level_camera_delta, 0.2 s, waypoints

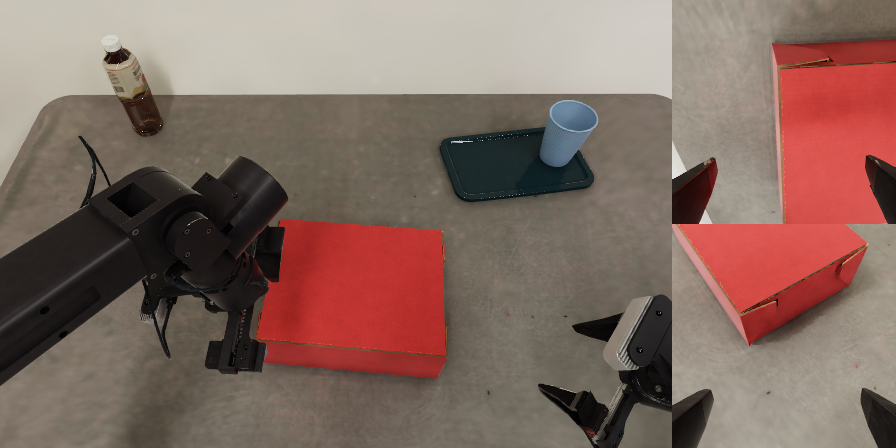R 254 544 191, -53 71 46, 65 -1 76, 87. L -89 533 244, 20 98 9, 10 -11 99, 88. Camera 718, -1 82 57, 100 1 0

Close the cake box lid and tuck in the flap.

R500500500500500500501 L502502489495502499501
